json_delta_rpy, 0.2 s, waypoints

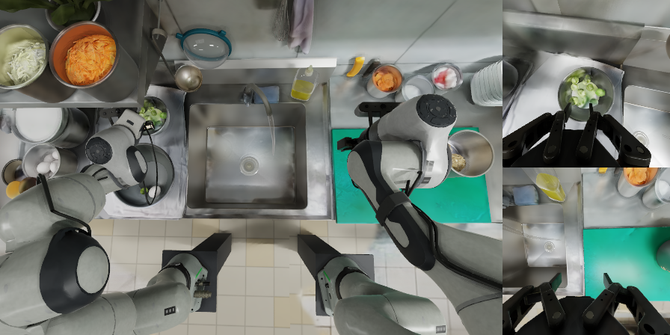R 456 -302 240, 0 1 -100, 0 -100 -1, 88. L 578 471 121, 48 12 -87, 21 -98 -3, 41. Camera 299 0 1018, 12 5 -99, 1 -100 -5

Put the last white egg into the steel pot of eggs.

{"right": {"position": {"x": -0.3, "y": -0.4, "z": -0.4}, "rotation": {"roll": 0.1, "pitch": 0.0, "yaw": -0.1}}, "left": {"position": {"x": -81.1, "y": -1.1, "z": 20.4}, "rotation": {"roll": 1.0, "pitch": 14.2, "yaw": -12.4}, "grip": 0.49}}
